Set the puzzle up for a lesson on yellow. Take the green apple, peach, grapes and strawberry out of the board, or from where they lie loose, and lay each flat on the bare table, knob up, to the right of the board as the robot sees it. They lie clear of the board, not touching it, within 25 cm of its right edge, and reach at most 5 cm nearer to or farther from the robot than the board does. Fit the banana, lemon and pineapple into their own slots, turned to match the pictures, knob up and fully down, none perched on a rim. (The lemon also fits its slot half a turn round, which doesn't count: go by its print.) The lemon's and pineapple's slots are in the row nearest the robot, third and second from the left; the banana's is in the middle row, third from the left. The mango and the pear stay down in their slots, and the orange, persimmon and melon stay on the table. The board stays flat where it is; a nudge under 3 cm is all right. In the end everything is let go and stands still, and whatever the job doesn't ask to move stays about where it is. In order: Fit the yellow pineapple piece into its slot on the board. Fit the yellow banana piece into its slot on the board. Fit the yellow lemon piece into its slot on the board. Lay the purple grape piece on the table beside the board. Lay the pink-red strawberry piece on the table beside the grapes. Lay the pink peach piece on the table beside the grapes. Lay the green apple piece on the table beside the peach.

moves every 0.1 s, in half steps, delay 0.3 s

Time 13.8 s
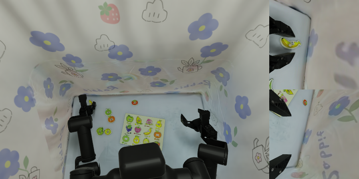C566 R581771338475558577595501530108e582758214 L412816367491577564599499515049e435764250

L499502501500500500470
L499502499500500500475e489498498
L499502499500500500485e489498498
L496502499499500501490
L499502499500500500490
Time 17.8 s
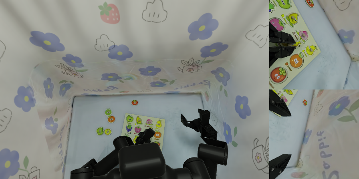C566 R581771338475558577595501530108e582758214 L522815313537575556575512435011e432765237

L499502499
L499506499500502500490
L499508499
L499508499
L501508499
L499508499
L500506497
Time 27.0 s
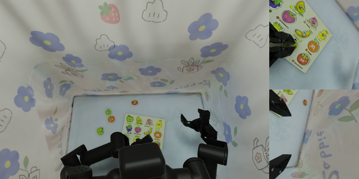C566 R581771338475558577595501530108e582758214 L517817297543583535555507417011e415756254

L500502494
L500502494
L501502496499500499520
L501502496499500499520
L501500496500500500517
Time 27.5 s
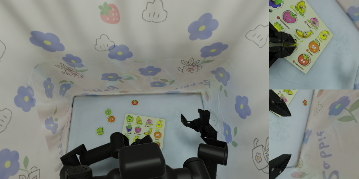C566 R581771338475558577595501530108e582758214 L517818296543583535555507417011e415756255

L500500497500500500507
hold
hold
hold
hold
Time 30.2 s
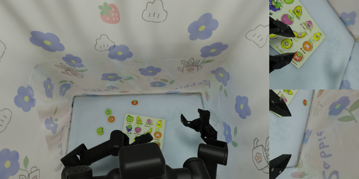C566 R581771338475558577595501530108e582758214 L520805297547581535560500420051e417757253

L513482539489462462500e512516410
L493486546490460461500e516512400
L469490553493456463500e516504392
L440500553497454468500e517496385
L411508549502454472500e517484379
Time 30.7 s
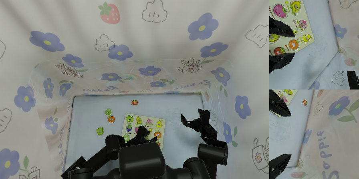C566 R581771338475558577595501530108e582758214 L527799305561566544575472440051e420761235

L384518537503456479500e515474378
L361524521508460488500e517462379
L344526500511462497500e515450381
L339528473512468505500e516438383
L340526449512476514500e514428391
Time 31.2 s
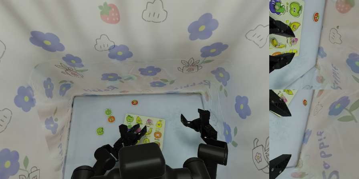C566 R581771338475558577595501530108e582758214 L507797319554548569582452468051e423758207

L346520431512484522500e512418399
L361514414511492526500e511412409
L380506402507500528500e510408419
L401504395504508531500e507406430
L423496395502514530500e506408443
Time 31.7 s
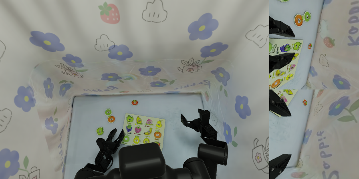C566 R581771338475558577595501530108e582758214 L465799309534539586592467479051e427739178

L440498397500516527500e507414454
L453498404495518526500e506420464
L466498414494518521500e503430473
L475496430495516517500e504444481
L484498447496512513500e504460487
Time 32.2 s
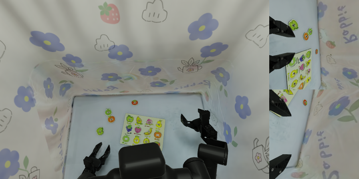C566 R581771338475558577595501530108e582758214 L447798284535545582593492465051e428719165

L489500468496506507500e501476493
L494502486e500490497
L497502494
hold
hold
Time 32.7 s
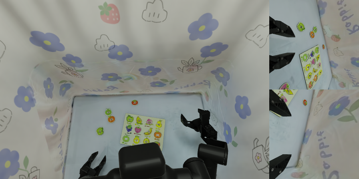C566 R581771338475558577595501530108e582758214 L444797274538550578590499456051e429708161

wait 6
R490504499500498500500
R480508495499496499500
R453520489496492499494
R432528486496488499494
R403540478493480499488e519484479
R386548473491478497490e528482485
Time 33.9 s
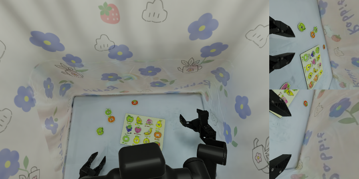C566 R577773337474559576595501532108e583757213 L444797273538550578590499456051e429708161

R376552469491474495486
R367552469490474496490
R367554469491474495486
R367552472493474496490
R369552471493474496486
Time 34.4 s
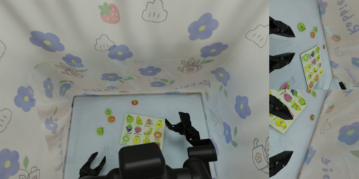C566 R553783332464564568589500546093e586755211 L444797273538550578590499456051e429708161

R370552472491474495490
R367552472493474493486
R367548475494474495490
R372548474494474495486
R377546476496476493490
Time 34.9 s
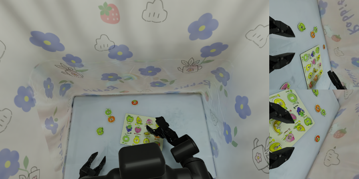C566 R518798324454571553575500566072e585759222 L444797273538550578590499456051e429708161

R396538480497480494489
R412530483496484496493
R443520491497488497494e479506540
R463510496500492497500e491502530
R487506502
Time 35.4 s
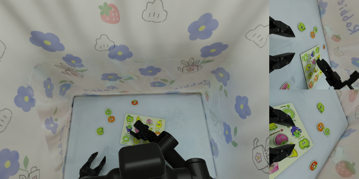C566 R492808319449576541563500578057e578764235 L444797273538550578590499456051e429708161

R493502499
hold
hold
hold
hold
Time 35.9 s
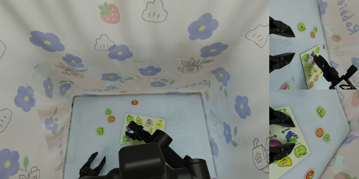C566 R486811318449577538559499581053e575765240 L444797273538550578590499456051e429708161

R497508503
R495518506
R490528510500500500484
R488534513500500500484
R493526510500500500474
R497516506500500500481
R497508503501500501466
R499502501501500501474e507498507
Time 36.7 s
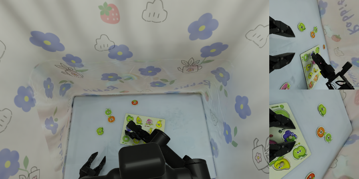C566 R484816320449577538559500581038e574765241 L444797273538550578590499456051e429708161

R501502499500500500485e507498507
R504502498499500499490
R503502497499500499490
R501502499500500500490
R500500500
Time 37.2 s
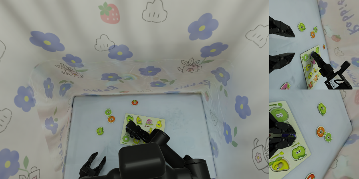C566 R483818320448576539559500581011e575765242 L444797273538550578590499456051e429708161

R500498500
R499496501
R499492501
R497486503
R497480503e503498517
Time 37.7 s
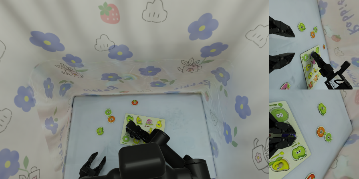C566 R484818320448576539559500581011e575765242 L444797273538550578590499456051e429708161

R500466503e503498517
R509456505501502499490
R528456505501508501490
R544460503503514503490
R585484491500522500490
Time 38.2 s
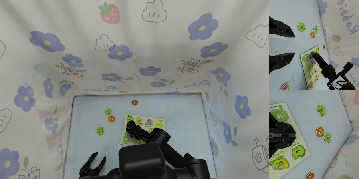C566 R485813319449578538559500580011e576764241 L444797273538550578590499456051e429708161

R606494486500526500490
R630502484500530500490e556472405
R637500482500532500490e553462396
R645502482499534499490
R642502479500534500490
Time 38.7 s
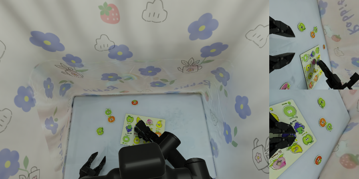C566 R505808318456576547573500568011e582761228 L444797273538550578590499456051e429708161

R644502478500534500490
R643504475499534499490
R637502479499534499490
R631504480499532499490
R606510483500526500490
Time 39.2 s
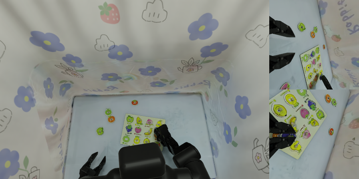C566 R537808315470576558589500546011e589751206 L444797273538550578590499456051e429708161

R584518486500520500490e505470469
R552532491499512499490e515480487
R535540494500506497490
R511536497
R501534496
